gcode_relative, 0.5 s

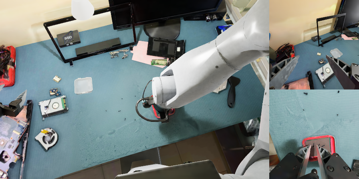R 252 -93 34, 0 0 -100, 100 -5 0, 14. L 360 401 177, 76 -30 -57, -38 -92 -3, 78. Camera 110 29 824, 29 -4 -96, -15 -99 0

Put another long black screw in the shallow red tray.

T1 G91 G1 X8.1 Y66.0 Z-2.1 A0.0 B0.1 C4.6 S14.6
